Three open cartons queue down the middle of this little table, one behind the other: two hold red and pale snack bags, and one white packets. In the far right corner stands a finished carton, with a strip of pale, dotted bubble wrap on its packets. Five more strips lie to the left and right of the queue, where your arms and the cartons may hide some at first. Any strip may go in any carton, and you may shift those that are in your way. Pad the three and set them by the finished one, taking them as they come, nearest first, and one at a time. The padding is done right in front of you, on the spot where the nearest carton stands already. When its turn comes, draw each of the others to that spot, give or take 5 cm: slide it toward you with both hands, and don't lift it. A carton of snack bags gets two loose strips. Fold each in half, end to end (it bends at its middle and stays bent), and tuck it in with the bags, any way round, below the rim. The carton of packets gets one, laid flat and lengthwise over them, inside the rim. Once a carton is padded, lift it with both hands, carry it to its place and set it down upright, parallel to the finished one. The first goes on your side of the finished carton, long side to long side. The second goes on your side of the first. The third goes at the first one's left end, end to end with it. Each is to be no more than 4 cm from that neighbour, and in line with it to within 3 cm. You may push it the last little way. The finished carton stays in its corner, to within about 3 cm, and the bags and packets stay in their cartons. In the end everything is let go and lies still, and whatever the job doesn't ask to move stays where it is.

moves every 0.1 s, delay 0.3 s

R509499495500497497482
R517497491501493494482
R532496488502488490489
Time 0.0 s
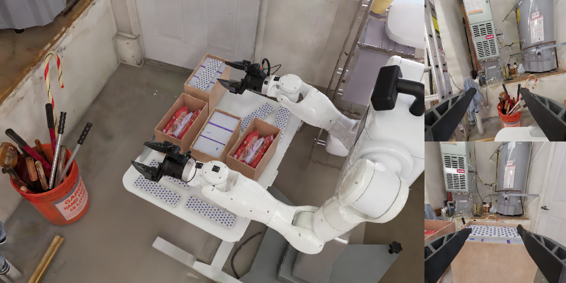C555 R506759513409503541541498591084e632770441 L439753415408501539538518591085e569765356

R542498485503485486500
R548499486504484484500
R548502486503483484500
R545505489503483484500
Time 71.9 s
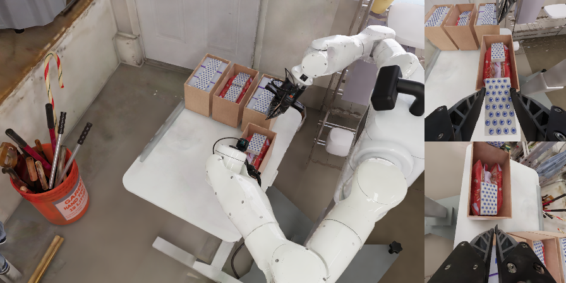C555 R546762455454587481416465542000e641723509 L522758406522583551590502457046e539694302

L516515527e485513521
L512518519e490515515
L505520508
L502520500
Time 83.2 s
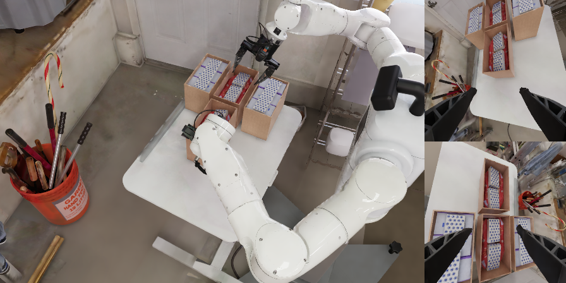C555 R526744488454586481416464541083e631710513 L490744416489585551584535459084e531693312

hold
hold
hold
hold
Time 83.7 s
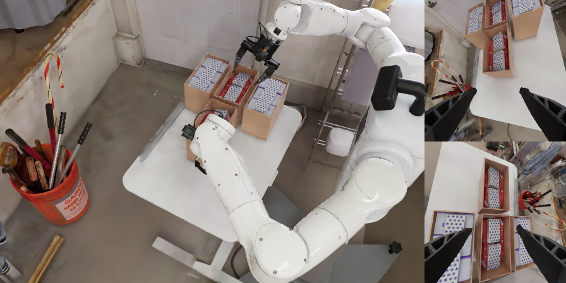C555 R526744488454586481416464541083e631710513 L490744416489585551584535459084e531693312

done
